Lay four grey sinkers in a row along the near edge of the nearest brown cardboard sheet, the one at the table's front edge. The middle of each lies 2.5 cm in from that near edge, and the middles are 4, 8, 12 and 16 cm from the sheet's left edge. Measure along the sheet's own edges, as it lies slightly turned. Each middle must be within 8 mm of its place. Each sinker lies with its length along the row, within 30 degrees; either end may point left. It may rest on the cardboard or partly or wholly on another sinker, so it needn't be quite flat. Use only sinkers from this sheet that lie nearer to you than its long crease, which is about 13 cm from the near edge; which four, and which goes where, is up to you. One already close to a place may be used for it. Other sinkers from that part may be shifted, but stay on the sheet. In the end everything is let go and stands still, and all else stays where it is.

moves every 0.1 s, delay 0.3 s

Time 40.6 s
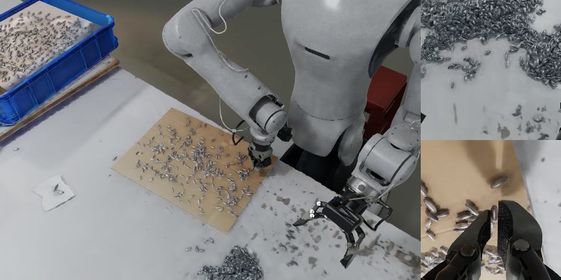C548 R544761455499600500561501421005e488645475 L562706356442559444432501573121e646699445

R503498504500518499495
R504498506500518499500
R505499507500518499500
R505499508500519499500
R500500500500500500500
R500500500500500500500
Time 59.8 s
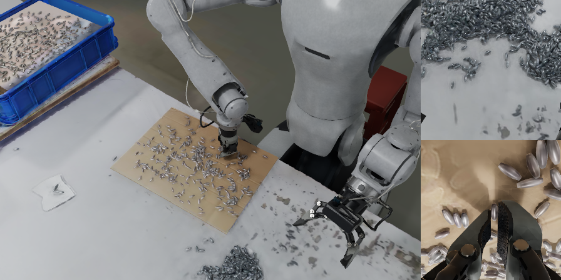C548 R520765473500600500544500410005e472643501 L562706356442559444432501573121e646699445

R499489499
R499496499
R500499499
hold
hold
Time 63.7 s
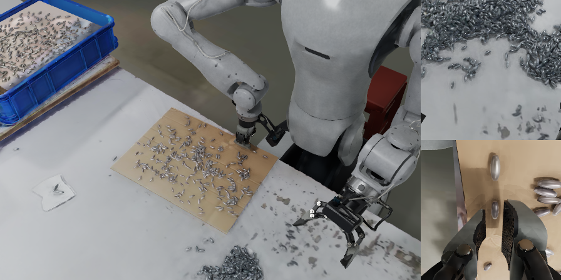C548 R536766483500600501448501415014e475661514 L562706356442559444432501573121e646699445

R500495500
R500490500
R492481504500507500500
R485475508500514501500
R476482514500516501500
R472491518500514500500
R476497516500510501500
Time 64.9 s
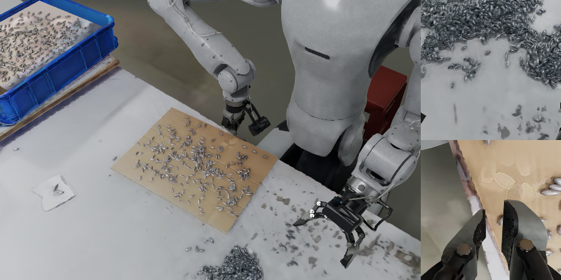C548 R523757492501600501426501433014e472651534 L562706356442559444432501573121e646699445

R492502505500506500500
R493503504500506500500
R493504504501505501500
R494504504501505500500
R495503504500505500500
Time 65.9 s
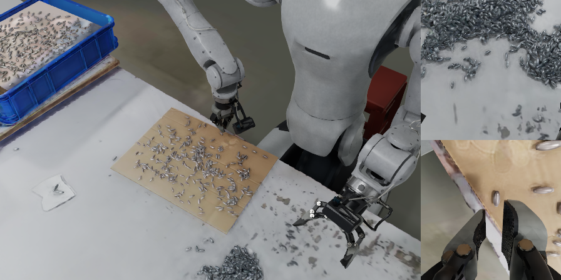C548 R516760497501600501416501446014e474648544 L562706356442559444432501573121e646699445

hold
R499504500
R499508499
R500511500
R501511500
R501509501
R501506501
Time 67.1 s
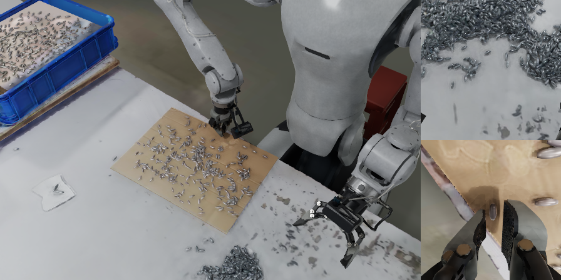C548 R515766497500600501415501447010e474651542 L562706356442559444432501573121e646699445

R501500500500500500495
R501496500500500500495
R501492500
R499487500
R498483499
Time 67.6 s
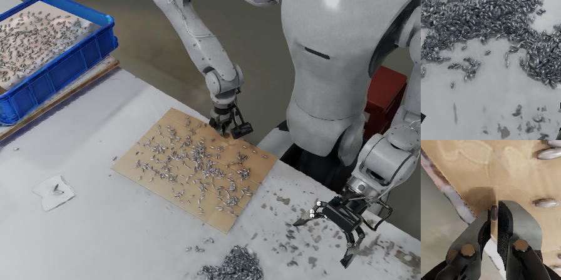C548 R516765497500600501415501447005e474650542 L562706356442559444432501573121e646699445

R498489499
R499496498
R499499499
hold
hold
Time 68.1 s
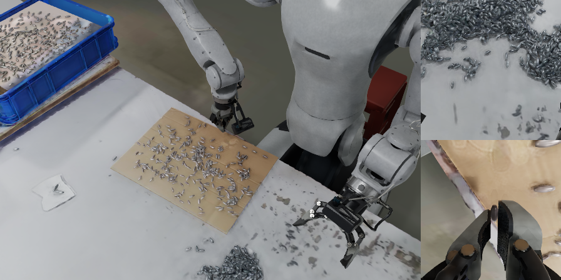C548 R516761497500600501415501447005e474649544 L562706356442559444432501573121e646699445

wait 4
R503498496500493500495
R507497493500487500495
R515498488500484499495
R519499486500484499495
R521500484500484500495
R519501486500485500495
R515502490500489499495
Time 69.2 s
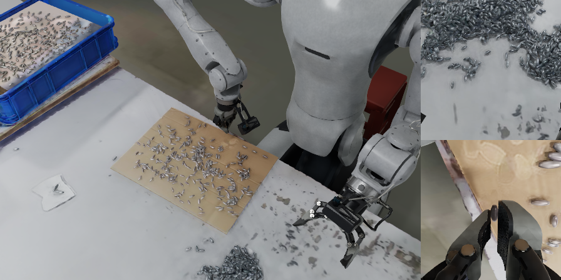C548 R521759492500600501429501430005e473651537 L562706356442559444432501573121e646699445

R510506495500491499495
R508509497500490500495
R507509498501491500495
R506507498501493499495e502508494
R503506499500497499495e502507499
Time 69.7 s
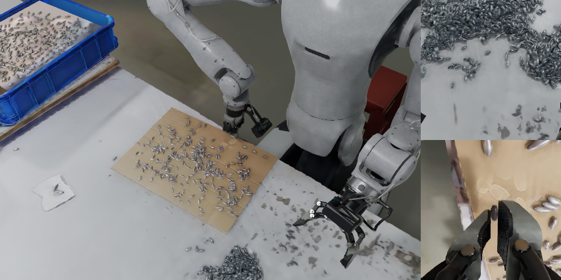C548 R526761488500600500442500418005e472654529 L562706356442559444432501573121e646699445

R502507501
R501508502
R501506502
R501504502
R501504501
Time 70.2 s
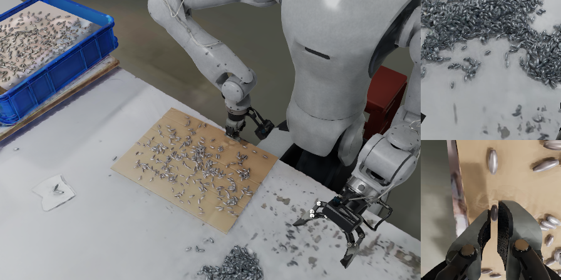C548 R527764487500600500447500415005e473656526 L562706356442559444432501573121e646699445

R502504501501500500514
R502502502501500500508
R502501502500500500506
hold
R501501502
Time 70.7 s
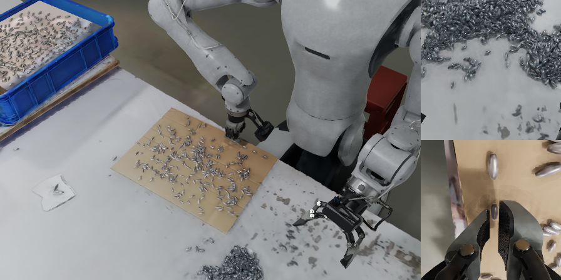C548 R527765488500600501447501415014e473657526 L562706356442559444432501573121e646699445

R501501502
hold
hold
hold
hold
hold
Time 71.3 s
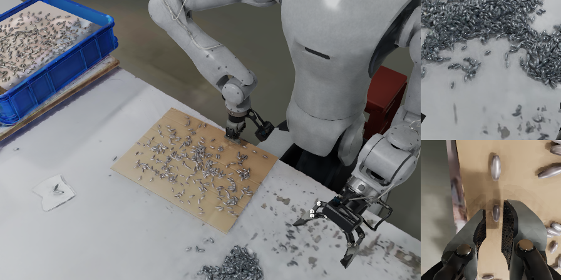C548 R527766488500600501447501415013e473657526 L562706356442559444432501573121e646699445

R500494500
R500488500
R502483496497502496500
R504481492494504492500
R509473486492505491540
R514466480492505491540
R519462475492505491540
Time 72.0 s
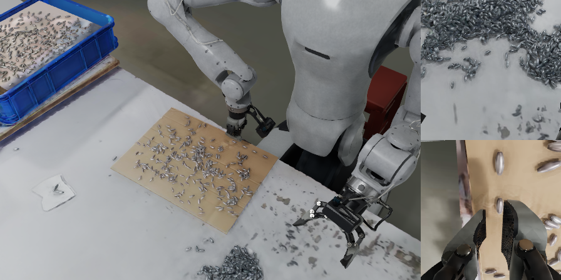C548 R529760487506600497445501416013e472654530 L562706356442559444432501573121e646699445

R520461472492505491540
R523461470492505491540
R524462468491505491540e500500502
R520469474491504491533e502501506
R517477481492505490520
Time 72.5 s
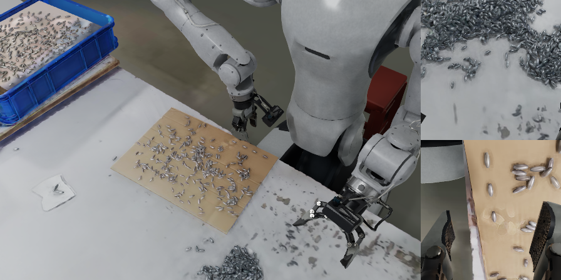C548 R540740474523596482437501422094e472649537 L562706356442559444432501573121e646699445

R508488491496503495508
R502496497
hold
hold
hold
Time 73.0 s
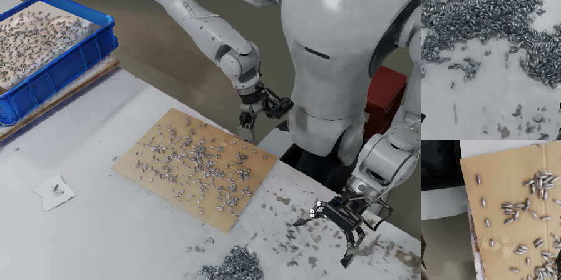C548 R546733468531591473433501425120e472649538 L562706356442559444432501573121e646699445

hold
hold
hold
hold
hold
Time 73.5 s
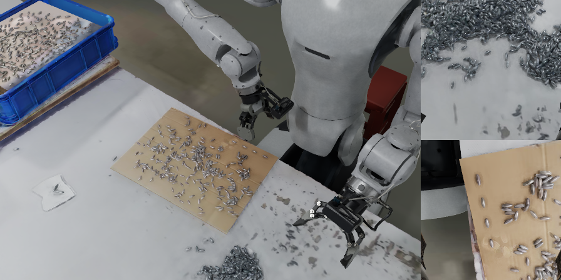C548 R546733468531591473433501425120e472649538 L562706356442559444432501573121e646699445

hold
hold
hold
hold
hold
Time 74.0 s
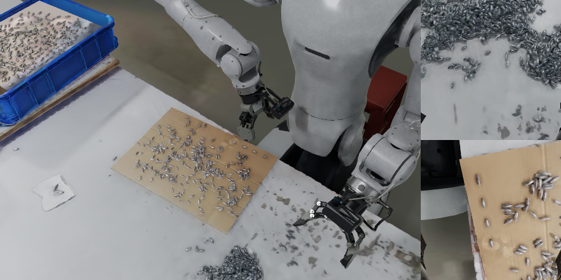C548 R546733468531591473433501425120e472649538 L562706356442559444432501573121e646699445

done
